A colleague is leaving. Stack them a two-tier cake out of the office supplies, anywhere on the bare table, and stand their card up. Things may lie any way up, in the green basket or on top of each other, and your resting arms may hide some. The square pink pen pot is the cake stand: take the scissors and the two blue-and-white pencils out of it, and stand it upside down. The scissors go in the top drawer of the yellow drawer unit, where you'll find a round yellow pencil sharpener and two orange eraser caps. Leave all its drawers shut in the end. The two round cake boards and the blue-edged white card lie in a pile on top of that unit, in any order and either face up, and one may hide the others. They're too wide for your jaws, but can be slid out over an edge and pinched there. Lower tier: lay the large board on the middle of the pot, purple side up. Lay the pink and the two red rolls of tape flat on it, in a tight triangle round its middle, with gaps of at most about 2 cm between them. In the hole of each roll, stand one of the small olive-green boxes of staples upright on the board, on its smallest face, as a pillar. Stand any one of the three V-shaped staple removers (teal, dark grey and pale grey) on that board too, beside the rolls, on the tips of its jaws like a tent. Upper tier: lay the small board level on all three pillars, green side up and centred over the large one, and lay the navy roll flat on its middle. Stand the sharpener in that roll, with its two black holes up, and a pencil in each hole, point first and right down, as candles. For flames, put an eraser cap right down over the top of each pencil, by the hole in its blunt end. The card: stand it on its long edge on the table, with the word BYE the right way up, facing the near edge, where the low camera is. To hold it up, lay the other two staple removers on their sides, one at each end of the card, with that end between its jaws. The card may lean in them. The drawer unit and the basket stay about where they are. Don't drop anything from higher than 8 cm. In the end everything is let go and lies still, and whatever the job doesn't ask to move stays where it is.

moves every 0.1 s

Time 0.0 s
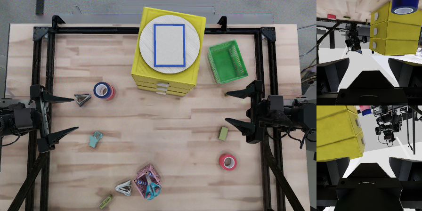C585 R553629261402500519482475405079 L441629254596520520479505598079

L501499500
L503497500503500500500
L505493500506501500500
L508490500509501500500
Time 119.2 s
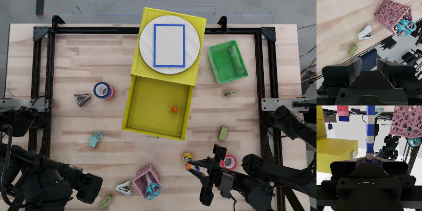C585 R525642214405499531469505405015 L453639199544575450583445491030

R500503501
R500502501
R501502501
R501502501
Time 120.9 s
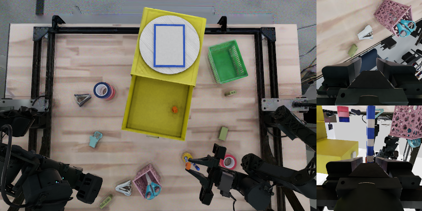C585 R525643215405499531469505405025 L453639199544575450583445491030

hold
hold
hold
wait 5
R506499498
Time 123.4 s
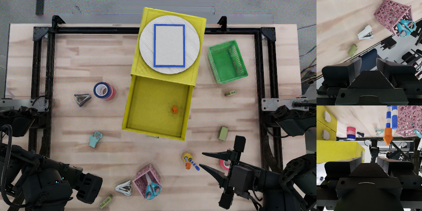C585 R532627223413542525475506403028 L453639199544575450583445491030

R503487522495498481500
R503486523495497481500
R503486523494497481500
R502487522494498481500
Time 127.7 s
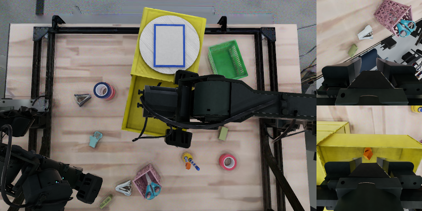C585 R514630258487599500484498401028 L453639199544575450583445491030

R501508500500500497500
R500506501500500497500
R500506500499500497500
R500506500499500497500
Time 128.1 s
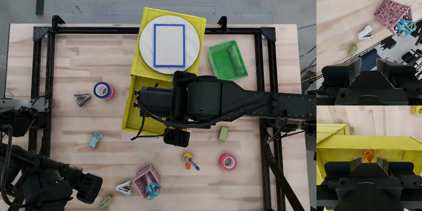C585 R514632258491600500484498401028 L453639199544575450583445491030

R500507500500500497500
R500507500500500497500
R500504501
hold
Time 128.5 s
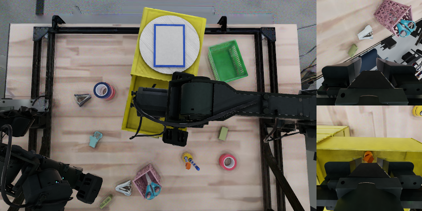C585 R514634258494600499484498401028 L453639199544575450583445491030

R500500500500500500480
R500500500500501500480
R500500500500500500488
R500500500500500500489
R500500500500500500489
R500500500500500500489
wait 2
R500493500500500503490
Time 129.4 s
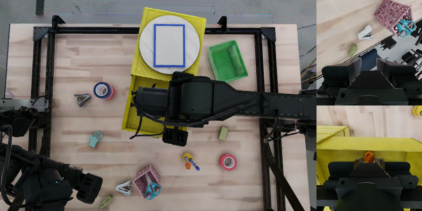C585 R514634258494600499484498401020 L453639199544575450583445491030

R500486500501500506490
R500480500501501508490
R500478500501500507490
R499477500501500507490
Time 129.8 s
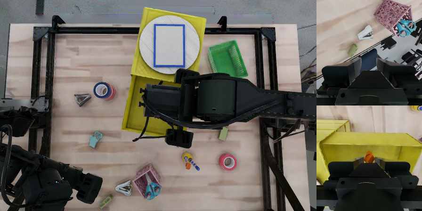C585 R514626258484599500484497401020 L453639199544575450583445491030

R498477500501500508490
R499476500501500508490
R499477500500500507490
R500478501500500506490
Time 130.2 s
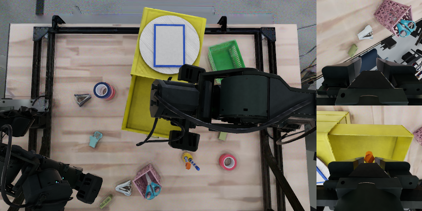C585 R513617258474597501485497401020 L453639199544575450583445491030

R500480500500500505490
R500489500500500503490
R501496500
hold
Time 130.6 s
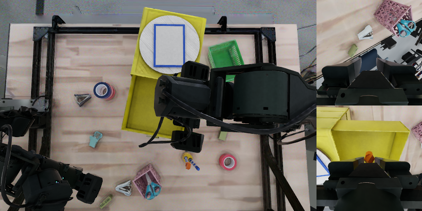C585 R513613258471596501485496401020 L453639199544575450583445491030

hold
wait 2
R506500487
R512500475500501500490
R515499468
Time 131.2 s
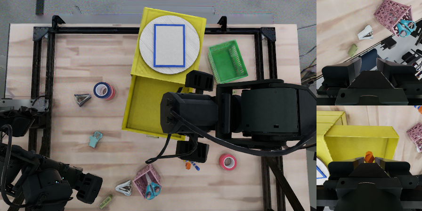C585 R515613253471596500485496401020 L453639199544575450583445491030

R516498468499502499490
R516500468
R510500480
R509501480
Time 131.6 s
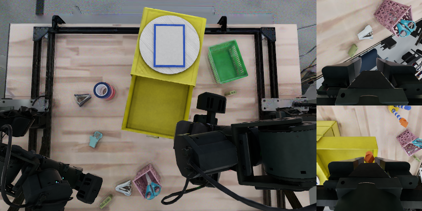C585 R522613241472596501484496401020 L453639199544575450583445491030

R512502474500501499490
R515503465499501498490
R509503480
R508507481500501498490
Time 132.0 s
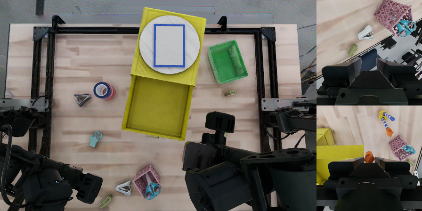C585 R526614231473596501483496402020 L453639199544575450583445491030

R511512476501501496490
R513515468500502495490
R508509481500501497490
R506513482500501497490
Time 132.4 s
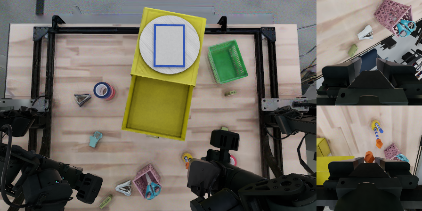C585 R531618221478598502481497402020 L453639199544575450583445491030

R507518478500501496490
R508521474500501495490
R505521481501501495490
R503519487501501496490
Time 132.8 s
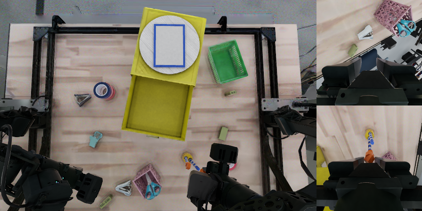C585 R534626213484599503480500402020 L453639199544575450583445491030

R501513493
R500511496500501499490
R500512498501501498490
R500512497
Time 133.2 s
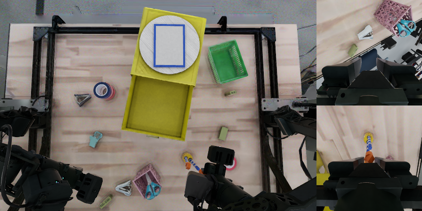C585 R534631212486599504479501402020 L453639199544575450583445491030

R500509498
R500507499500500499490
R499506500
R499506500
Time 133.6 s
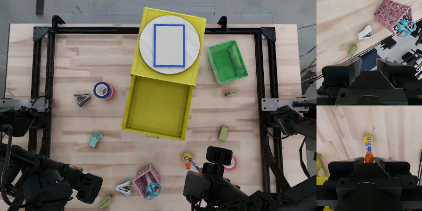C585 R534633211487599505479502402020 L453639199544575450583445491030

R500506500
R499506500500500499490
R499506500
R499504500
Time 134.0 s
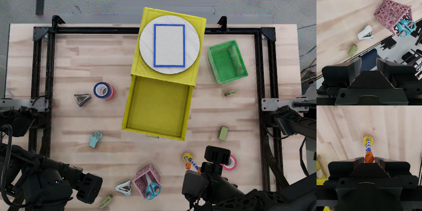C585 R534635211488599504479502402020 L453639199544575450583445491030

R500503500
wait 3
R499501500
R499503500
R499504500
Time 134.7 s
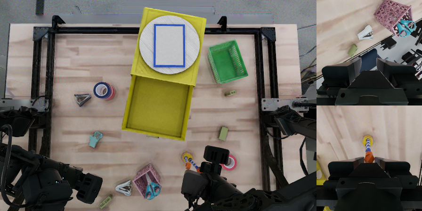C585 R534636211488599504479502402020 L453639199544575450583445491030

R499506501
R500506501
R499507501
R500506500
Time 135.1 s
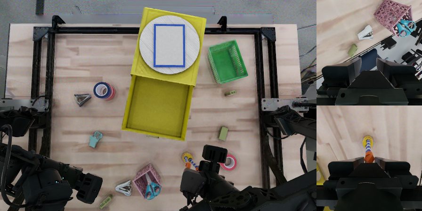C585 R533639211488599504479502402020 L453639199544575450583445491030

R500505500
R500503500
R500504500
R499504500
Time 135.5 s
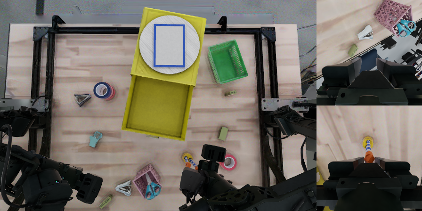C585 R533641211488599504479502402020 L453639199544575450583445491030

R499504500
R500503500
R501502501
R501502501
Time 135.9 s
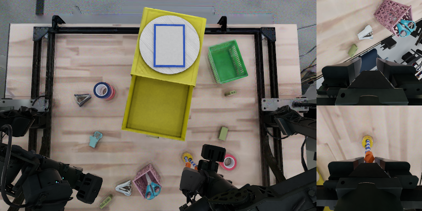C585 R533641211487599504479501402020 L453639199544575450583445491030

R501503501
R500503501
R500502501
R501502500
R501502500
R501502500
R501502501
R500502501
R500502501
R500502500
R501503500
R501502501
R501502501
R501502500
R501504501
R501505502
R501506502
R501507502
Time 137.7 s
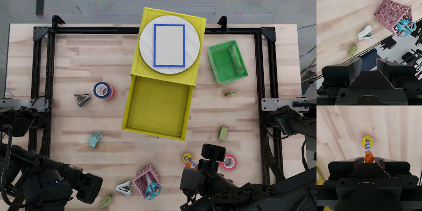C585 R533641211486599503479500402020 L453639199544575450583445491030

R501507502
R502506501
R502506501
R501506501
R501506501
R502505501
R502506502
R502506501
R501506501
R502506501
R502506502
R502506501
R502505501
R501501501
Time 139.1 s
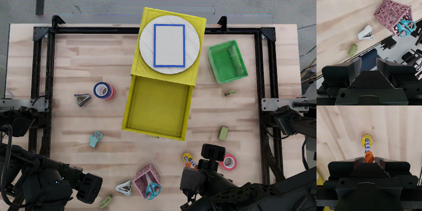C585 R533641211486599503479500402020 L453639199544575450583445491030

R502497500
R502498499501500498514
R501500500501500499513
R499500500500500500510
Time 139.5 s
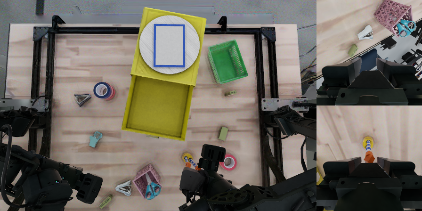C585 R533641211488599504480502402032 L453639199544575450583445491030

hold
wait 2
R501491500
R502482499
R502475499
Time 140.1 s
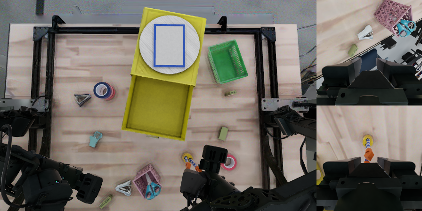C585 R533636211488599504480502402032 L453639199544575450583445491030

R503474500500499501500
R507477503500495505540
R513480506500492509540
R518485508499489512534
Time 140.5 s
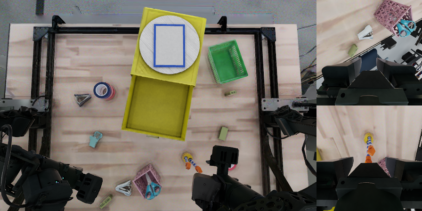C585 R537628213480598502487500401069 L453639199544575450583445491030

R519487510499488513515
R520491511500488513505
R518493510501489512500
R513497507501492508500
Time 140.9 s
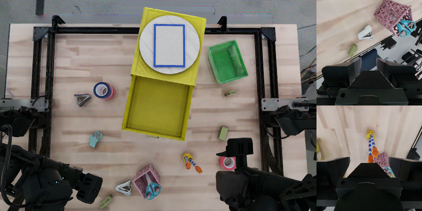C585 R544624216465593497503498400078 L453639199544575450583445491030

R511498506501494507500
R510499506501495507500
R509499505500495506500
R507500504500495505500
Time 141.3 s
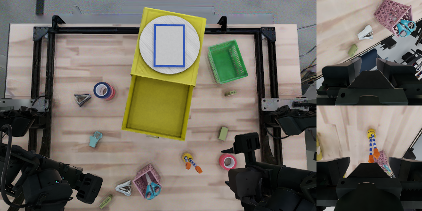C585 R548623219457590494511499401078 L453639199544575450583445491030

R506500504500497504500
R503500503
R503500502501499502500
R504500502501498503500
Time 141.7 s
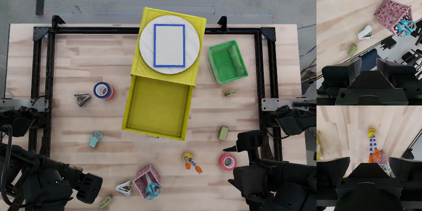C585 R550623219454588493514499401078 L453639199544575450583445491030

R504501503501497503500
R504501503500498503500
R503500503500498502500
hold
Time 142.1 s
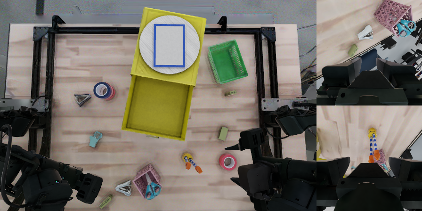C585 R551623220451587492517500401078 L453639199544575450583445491030

hold
hold
hold
L503500500499498501500
L509499496496496503500
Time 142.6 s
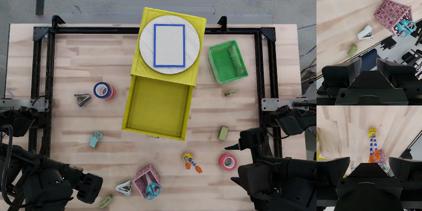C585 R551623221451587492517500402078 L454639198544575450584446492030

L518499492492492505500
L527498489487488506500
L533499487484486508500
L539500487481484510500
